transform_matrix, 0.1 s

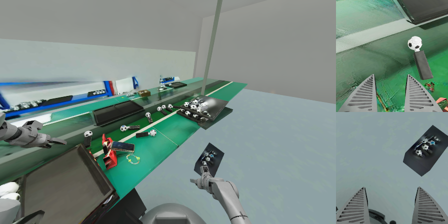R 424 -223 -233, 48 1 -87, 0 -100 -1, 119. L 490 781 105, 48 16 -86, 33 -94 1, 75. Base. Camera 44 23 621, 87 0 -50, 0 -100 0
right matrix: 0.875 0.001 0.485 0.424 -0.005 -1.000 0.012 -0.223 0.485 -0.013 -0.874 -0.233; gripper: 0.119
left matrix: 0.810 0.329 0.485 0.490 0.290 -0.944 0.156 0.781 0.509 0.014 -0.861 0.105; gripper: 0.075
base: 0.000 0.000 0.000

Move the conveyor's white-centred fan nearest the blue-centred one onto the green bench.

right matrix: 0.874 0.001 0.485 0.424 -0.005 -1.000 0.012 -0.223 0.485 -0.013 -0.874 -0.233
left matrix: 0.810 0.330 0.485 0.490 0.291 -0.944 0.156 0.782 0.509 0.014 -0.861 0.106; gripper: 0.076
base: 0.008 -0.006 0.000
